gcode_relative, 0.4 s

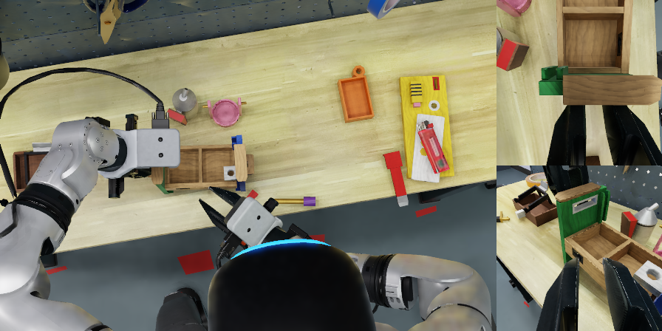R 219 72 88, 66 70 -26, 72 -69 -1, 18. L 277 155 84, -2 -34 -94, -100 6 0, 13. Camera 103 32 1029, 17 -2 -99, -11 -99 0

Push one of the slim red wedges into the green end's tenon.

T1 G91 G1 X0.0 Y0.0 Z0.0 A0.0 B0.0 C0.0 S18.0
T2 G91 G1 X0.4 Y1.5 Z2.9 A0.0 B0.2 C0.0 S12.3
